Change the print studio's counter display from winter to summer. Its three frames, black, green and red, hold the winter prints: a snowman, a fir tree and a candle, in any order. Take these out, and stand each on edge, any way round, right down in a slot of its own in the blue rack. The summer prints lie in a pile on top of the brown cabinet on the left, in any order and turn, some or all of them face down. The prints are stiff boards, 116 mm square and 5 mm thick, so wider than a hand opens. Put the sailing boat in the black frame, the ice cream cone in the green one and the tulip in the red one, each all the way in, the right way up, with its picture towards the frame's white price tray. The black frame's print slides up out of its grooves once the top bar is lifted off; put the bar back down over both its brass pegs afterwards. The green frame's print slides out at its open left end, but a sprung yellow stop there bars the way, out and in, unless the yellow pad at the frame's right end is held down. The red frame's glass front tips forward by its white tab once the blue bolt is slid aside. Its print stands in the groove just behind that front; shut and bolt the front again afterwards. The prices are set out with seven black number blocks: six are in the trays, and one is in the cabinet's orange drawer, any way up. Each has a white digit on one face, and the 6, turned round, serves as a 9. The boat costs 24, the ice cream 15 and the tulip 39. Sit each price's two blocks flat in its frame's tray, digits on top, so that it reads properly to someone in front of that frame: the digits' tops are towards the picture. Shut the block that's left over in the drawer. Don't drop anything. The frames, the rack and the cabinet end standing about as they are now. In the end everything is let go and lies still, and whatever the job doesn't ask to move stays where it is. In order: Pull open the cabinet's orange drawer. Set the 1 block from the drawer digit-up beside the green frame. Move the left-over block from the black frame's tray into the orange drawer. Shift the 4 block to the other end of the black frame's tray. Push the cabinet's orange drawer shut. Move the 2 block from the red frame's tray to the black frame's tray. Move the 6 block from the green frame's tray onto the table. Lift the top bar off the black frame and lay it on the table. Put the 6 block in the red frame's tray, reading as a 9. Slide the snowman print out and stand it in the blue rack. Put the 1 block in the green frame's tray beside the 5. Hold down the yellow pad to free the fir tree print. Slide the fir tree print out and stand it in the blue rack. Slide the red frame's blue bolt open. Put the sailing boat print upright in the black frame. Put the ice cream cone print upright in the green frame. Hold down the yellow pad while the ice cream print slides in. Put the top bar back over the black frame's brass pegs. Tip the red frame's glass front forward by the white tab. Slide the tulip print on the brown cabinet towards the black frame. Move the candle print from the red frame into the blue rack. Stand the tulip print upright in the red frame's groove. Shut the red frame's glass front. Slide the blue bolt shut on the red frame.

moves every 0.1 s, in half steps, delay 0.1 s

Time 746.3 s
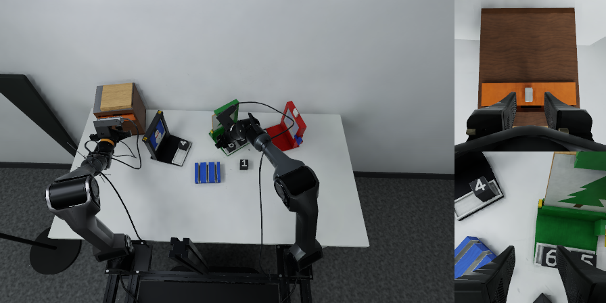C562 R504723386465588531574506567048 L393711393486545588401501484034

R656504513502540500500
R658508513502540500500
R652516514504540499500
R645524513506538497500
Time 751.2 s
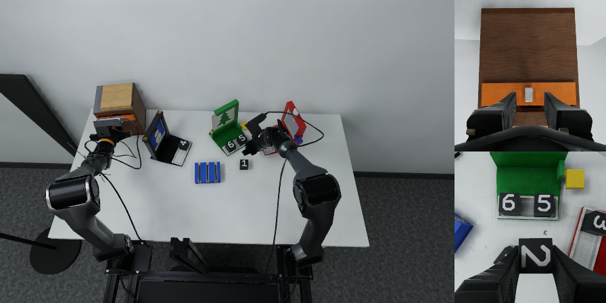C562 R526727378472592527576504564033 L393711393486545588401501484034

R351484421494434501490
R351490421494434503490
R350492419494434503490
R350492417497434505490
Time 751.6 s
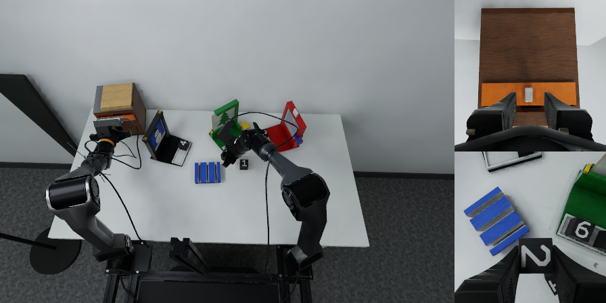C562 R501726366464592512547507588033 L393711393486545588401501484034

R352492415499434506490
R352496415501434508490
R354498413503436510490
R358512414504440512490
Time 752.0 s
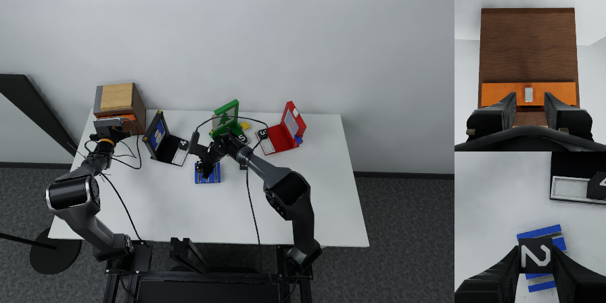C562 R472726352458591497507507599033 L393711393486545588401501484034

R362524417504442512490
R393540435503454510490
R424550449503466508490
R457548472501482506490
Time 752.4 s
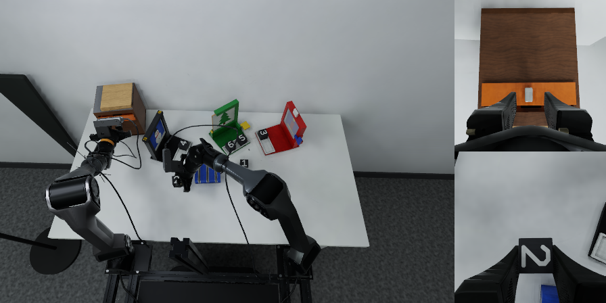C562 R454733341456589487481506598034 L393711393486545588401501484034

R476544491503492506490
R488522500
R494508499
R495498497
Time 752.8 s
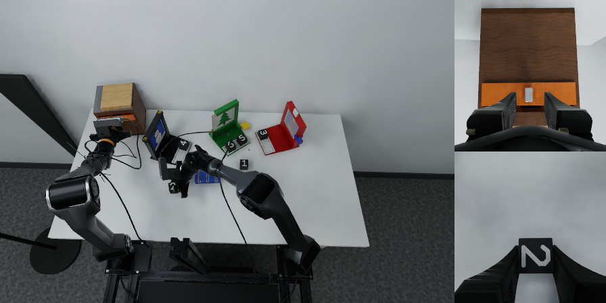C562 R451740339455588485476504597034 L393711393486545588401501484034

R495496497
R497496496
R497496496
R498496498
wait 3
R500510500
R498522500
R498532500
R500542500
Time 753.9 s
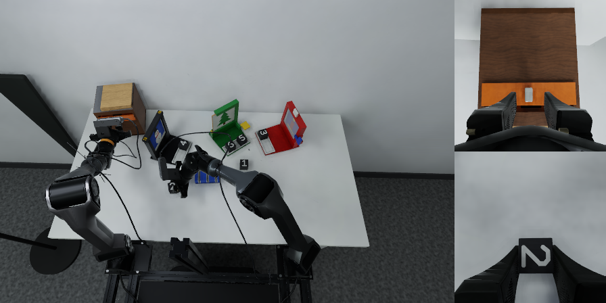C562 R450741339454588485476504597034 L393711393486545588401501484034

R502532500
R502520500
R502510500
R502506500
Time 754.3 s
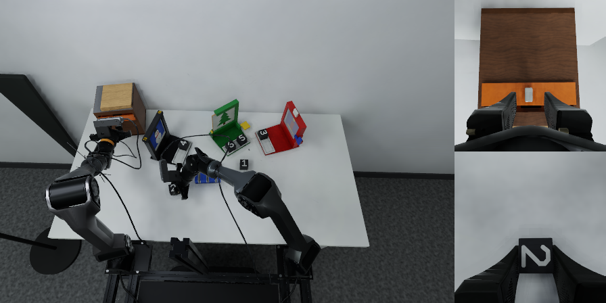C562 R450745339454588485476504597034 L393711393486545588401501484034

R502508500
R502508500
R502506500500500500519
R502504500500500500519
R502502500500500500516
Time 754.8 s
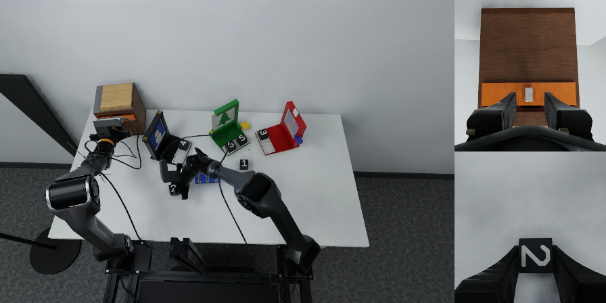C562 R450746339454588485476504597042 L393711393486545588401501484034

hold
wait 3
R500476500
R500454500
R502432500500504498500
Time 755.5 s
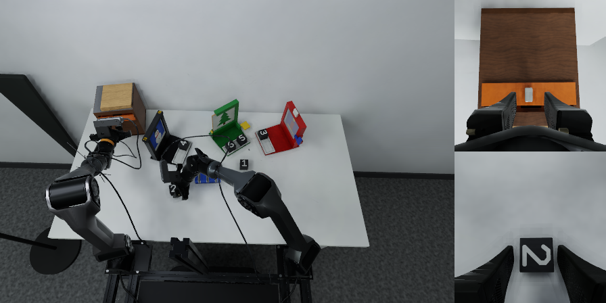C562 R450745339454588485476504597051 L393711393486545588401501484034

R500414500500506498500
R500422502497528492500
R498438500494548487500
R498456498493566483500
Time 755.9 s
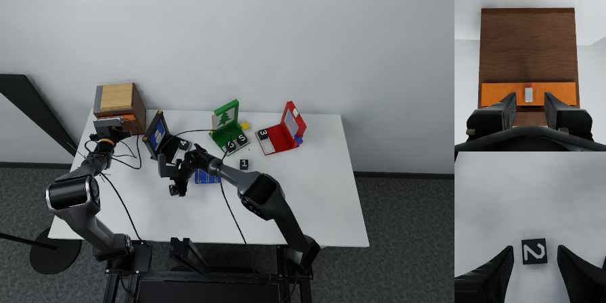C562 R450735339455589488486507599051 L393711393486545588401501484034

R500464502497578480500
R501470504500584484500
R501470508502588488500
R501472508507588493500
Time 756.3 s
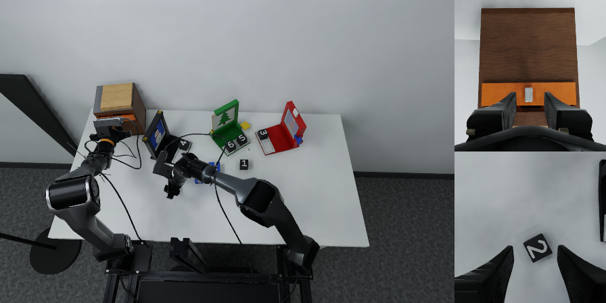C562 R451732338464593503529508595051 L393711393486545588401501484034

R501474510510590497500
R503476510512592502500
R503478510515592508500
R503488510518588511500
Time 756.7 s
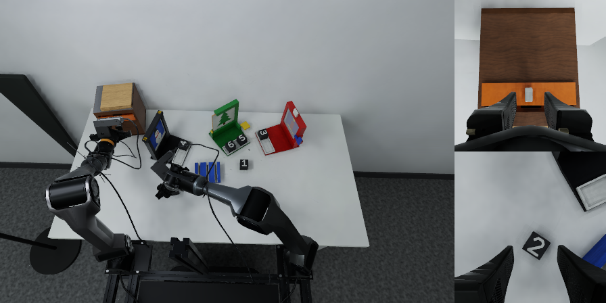C562 R452730338474594523571503570051 L393711393486545588401501484034

R503494510518584513500
R503512510516568512500
R503522510514554510500
R504532512511532506500
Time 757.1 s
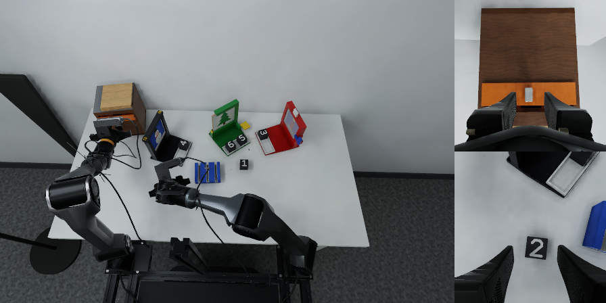C562 R452731337482590540594504533051 L393711393486545588401501484034

R503538510509516503500
R503526508506506499500
R499514506
R499502504
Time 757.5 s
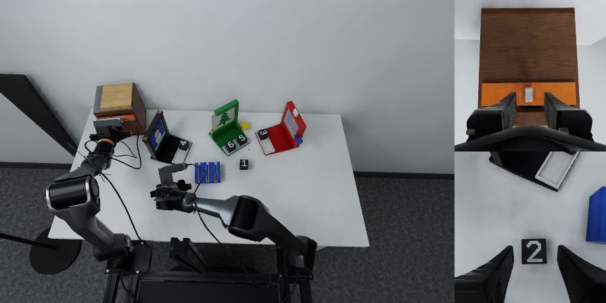C562 R453737337486588545597504523051 L393711393486545588401501484034

R499496504
R499496504
R499496504
R499496504
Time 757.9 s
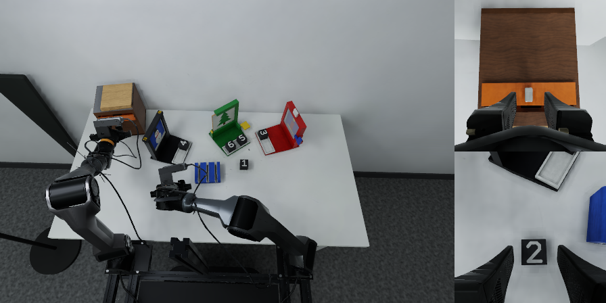C562 R453737337486588545597504523051 L393711393486545588401501484034

hold
hold
hold
hold
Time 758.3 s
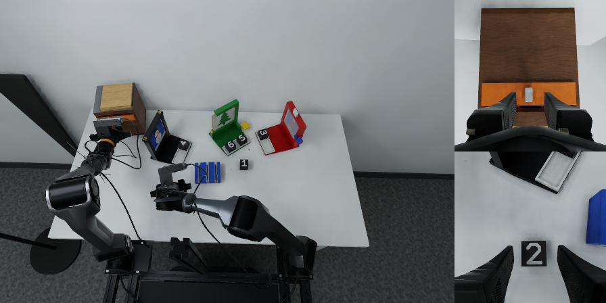C562 R453737338486588546597503524051 L393711393486545588401501484034

R498512498
R498526498
R498536498
R500542498
R500542498
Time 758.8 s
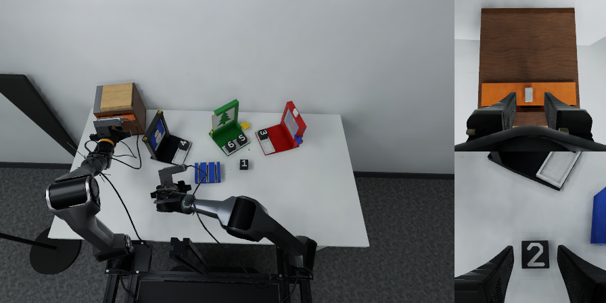C562 R452741338486587546597503523051 L393711393486545588401501484034

R499538496
R500524498
R500512498
R500504500
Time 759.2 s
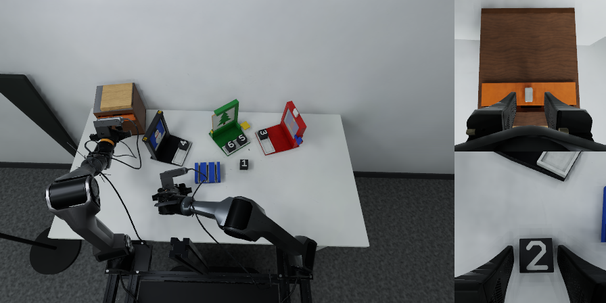C562 R452746337486587546597503523051 L393711393486545588401501484034

hold
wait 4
R502502500500500500460
R502502500500500500460
R502502500500500500463
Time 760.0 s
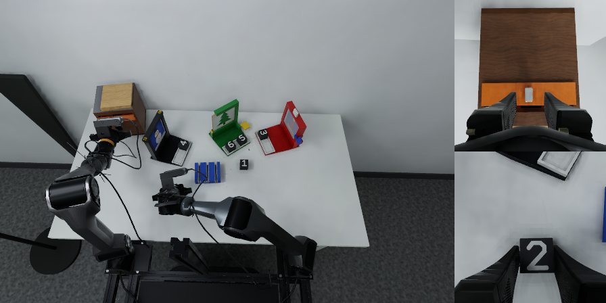C562 R452746337486587546597503524034 L393711393486545588401501484034

R500500500498500500467
R500500500498500500468
R500500500500500500468
R500472500
R502446500
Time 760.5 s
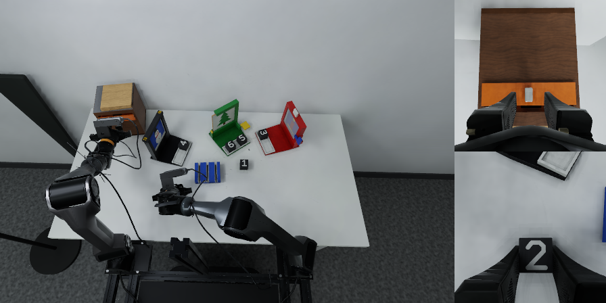C562 R452746337486587546597503524033 L393711393486545588401501484034

R503422504498498500490
R501400508
R499410535495478497490
R501428561493458491490
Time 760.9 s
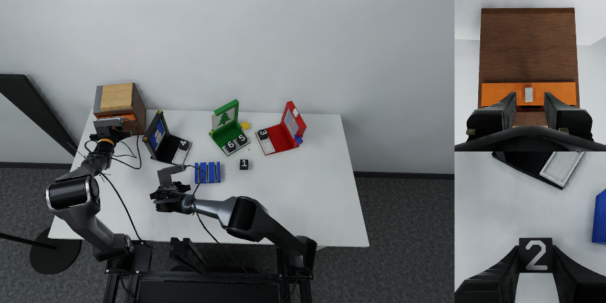C562 R451736338484588544596503529033 L393711393486545588401501484034

R505452586490438487490
R507464600490428489490
R505478602493420495490
R503490599496416501490
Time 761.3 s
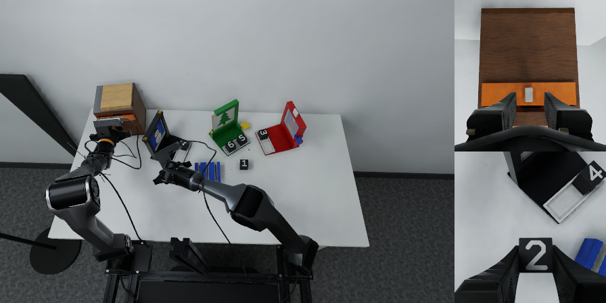C562 R452730352477592532582501557033 L393711393486545588401501484034

R498498595501414508490
R496500594506414515490
R493510576511430519490
R493520560511444519490
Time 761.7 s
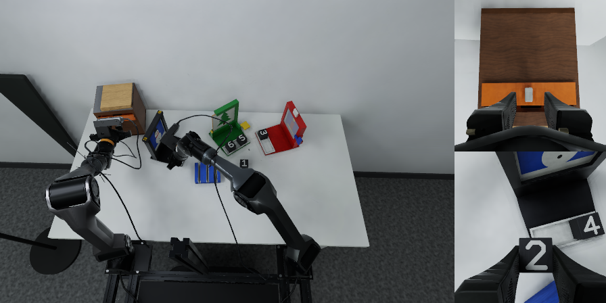C562 R454733371461591514544505590033 L393711393486545588401501484034

R491530534508468513490
R486534514505482509490
R484518504505494507490
R488504502503498506490
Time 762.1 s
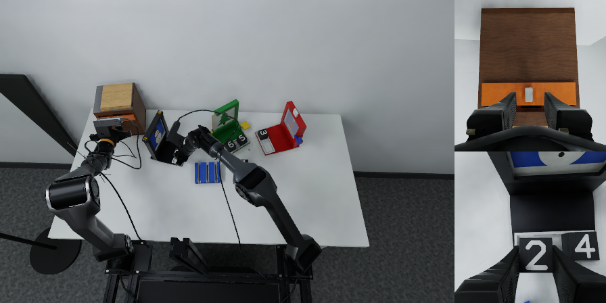C562 R453740375455589511531504595033 L393711393486545588401501484034

R492494503
R492490501
R492488501
R492488501
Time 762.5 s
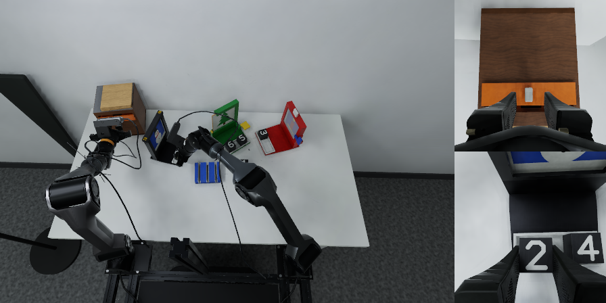C562 R453741375455588511531504595033 L393711393486545588401501484034

R494490501
R494490503
R496492503
R496492503
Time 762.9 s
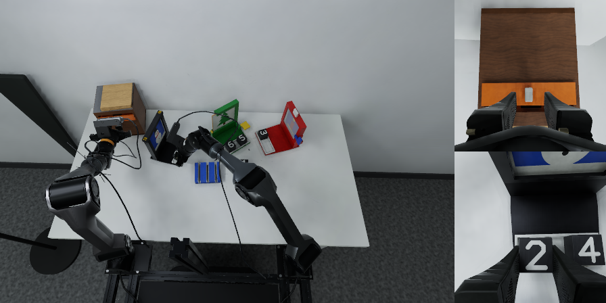C562 R453740375454588511531505595033 L393711393486545588401501484034

R498494502
R498496500
hold
hold
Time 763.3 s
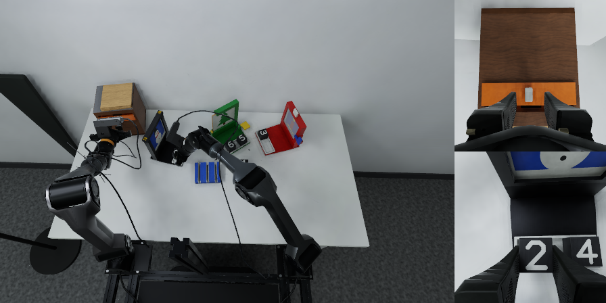C562 R452740376453588511531504595033 L393711393486545588401501484034

R500510500500498500490
R502520500
R502520500
R504520499
R506518499
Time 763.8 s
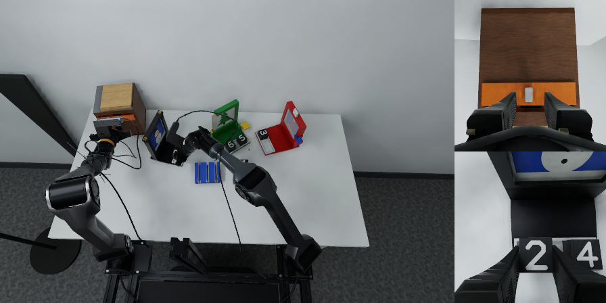C562 R452740376452587512530503595033 L393711393486545588401501484034

R506516497
R506516497
R506516497
R504512497
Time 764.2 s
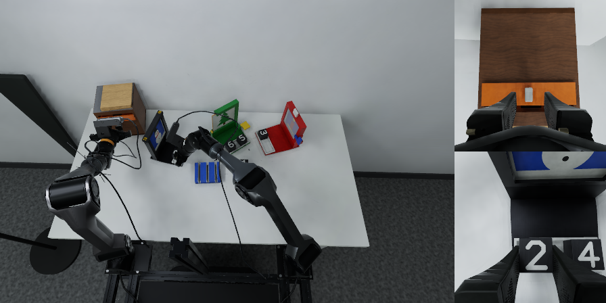C562 R452741376452587511530504595033 L393711393486545588401501484034

R502508500
R502512500500498498490
R500518500
R500512500
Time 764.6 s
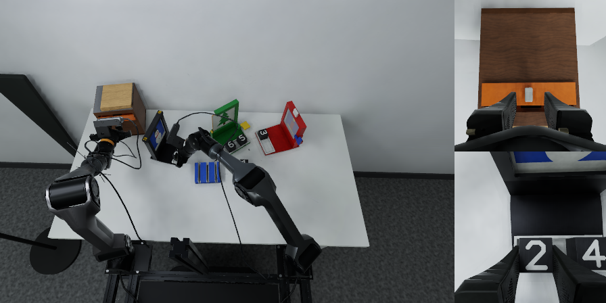C562 R452743375453588511529504596033 L393711393486545588401501484034

R500506500
hold
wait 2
R500500500500500500516
R500500500500500500516
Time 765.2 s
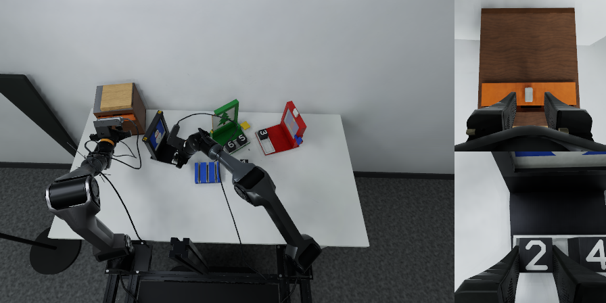C562 R452744375453588510529504596034 L393711393486545588401501484034

R500500500500500500513
hold
hold
hold
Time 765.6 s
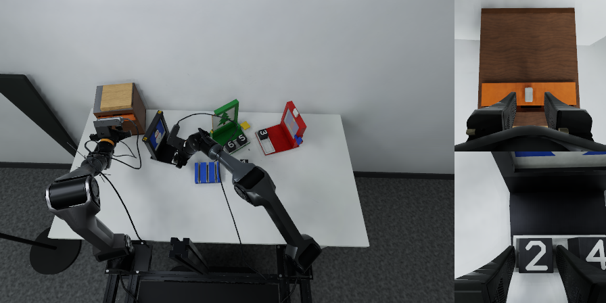C562 R452744375453588510529504596048 L393711393486545588401501484034

hold
R500476500
R500452498
R506428499500502500500
R512408502500504500500
R553406514495518495500
R593412525490530489500
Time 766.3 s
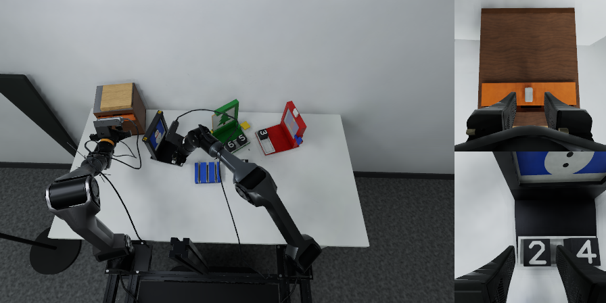C562 R453734375453588510531506595048 L393711393486545588401501484034

R635436535488544486500
R659458539487552484500
R668478540489556483500
R667488538490556485500
